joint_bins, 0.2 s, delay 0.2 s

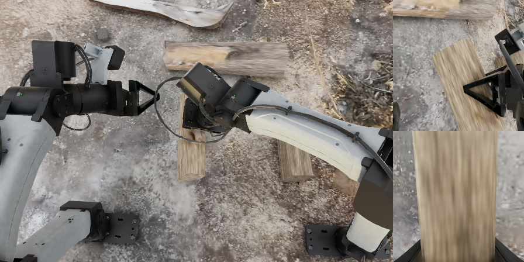R joints 55 114 91 -43 -1 57, 266 80 104, 22 34 -91, 2 -94 -34, 46. L joints 1 66 55 -47 41 -3, 275 203 208, 42 -65 -64, -30 -76 58, 98. Camera -2 61 768, 34 2 -94, 5 -100 0

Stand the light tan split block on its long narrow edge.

131 141 148 106 139 128 4 134 150 152 115 125 157 255
